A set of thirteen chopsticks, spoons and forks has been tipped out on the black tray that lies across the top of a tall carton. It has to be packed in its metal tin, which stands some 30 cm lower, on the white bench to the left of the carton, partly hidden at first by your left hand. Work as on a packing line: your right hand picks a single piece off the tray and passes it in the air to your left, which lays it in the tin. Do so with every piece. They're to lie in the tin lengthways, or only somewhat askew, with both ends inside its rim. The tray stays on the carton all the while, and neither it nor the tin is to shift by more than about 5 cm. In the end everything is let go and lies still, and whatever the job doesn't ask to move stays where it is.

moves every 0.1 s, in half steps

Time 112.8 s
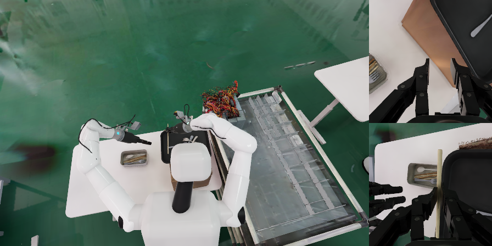C559 R468792407442576528581555518004e569714345 L436808394555582518578458454029e387719325

R498496502 L548456501493490482500
L548458501491490481500
L556454499487486477500
L552460497491490481500
L546464499491492483500
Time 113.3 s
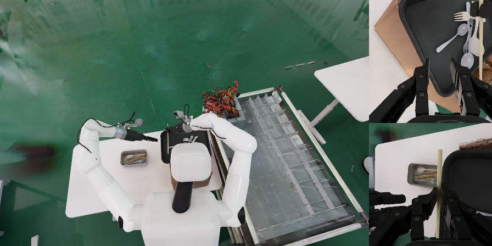C559 R467792407442576528581555518004e569714345 L449796394567572518573440469029e387720325

L544462500491490483500
L544466498491492483500
L534474498495494488500
L526480499495494490500
L522482499496496492500e500490498
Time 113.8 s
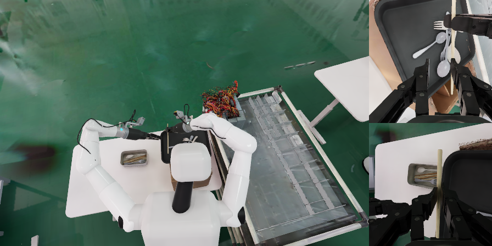C559 R467791407442576528581555518004e569714345 L458790394573565519568430478029e387720324

L520484501496496494500e500488498
L516484501
L514486501498498496500
L514488499498498494500
L516488499498498494500
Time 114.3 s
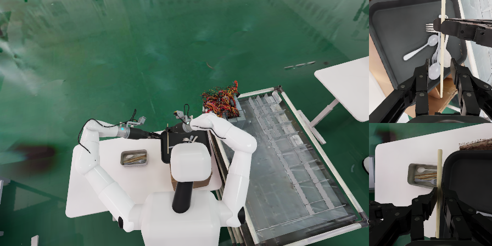C559 R467791407442576528581555518004e569714345 L461787394575563519566427481029e386719324

L514490499496498496500
L508492500
L506496498
L506496498
L504496498
